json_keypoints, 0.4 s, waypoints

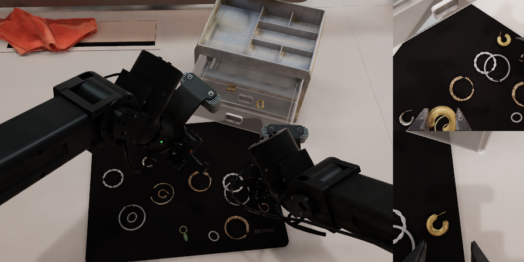R 338 -160 55, 55 -4 -83, -6 -100 1, 34. L 367 4 140, 34 -39 -85, -75 -66 0, 23. Camera 0 -13 713, 56 -1 -83, -2 -100 -1
{"right": {"points": [271.7, -155.8, 154.7, 339.1, -132.9, 54.4, 336.1, -187.2, 54.7]}, "left": {"points": [325.4, 50.4, 243.0, 350.5, -10.6, 140.4, 382.8, 17.9, 140.4]}}

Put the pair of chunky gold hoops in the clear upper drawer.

{"right": {"points": [269.1, -145.6, 134.2, 337.5, -122.5, 34.5, 334.2, -177.5, 34.7]}, "left": {"points": [357.2, 32.1, 262.9, 399.5, -26.7, 165.4, 423.2, 2.4, 165.4]}}
